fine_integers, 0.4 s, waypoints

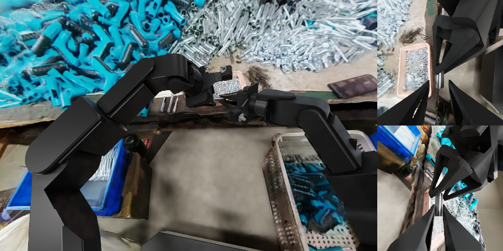R 587 29 716, 38 85 -36, 54 11 83, 16. L 584 63 718, 27 -49 -83, -96 -19 -19, 38. Camera 243 41 1149, 48 15 -86, 17 -98 -8
58672,2852,71625,-11063,-23176,-17600,1580,58387,6344,71832,21322,-18495,8069,3762

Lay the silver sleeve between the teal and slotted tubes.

58685,2842,71610,-11080,-23179,-17583,0,58513,5999,71291,21159,-18481,8111,3937
